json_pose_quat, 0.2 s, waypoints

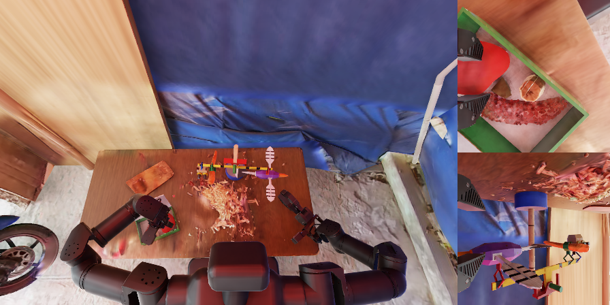R 402 -245 117, 76 65 1, 0 -2 100, 61. L 288 349 28, 9 7 -99, 45 89 10, 43. Camera 64 8 1268, 45 1 -90, -1 -100 -1
{"right": {"position": [0.402, -0.245, 0.117], "rotation": [0.291, 0.298, 0.638, 0.648], "gripper": 0.061}, "left": {"position": [0.288, 0.349, 0.028], "rotation": [0.036, 0.234, 0.971, 0.044], "gripper": 0.043}}

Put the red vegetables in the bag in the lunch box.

{"right": {"rotation": [0.291, 0.298, 0.638, 0.647], "gripper": 0.062}, "left": {"position": [0.290, 0.350, 0.030], "rotation": [0.037, 0.234, 0.970, 0.045], "gripper": 0.000}}
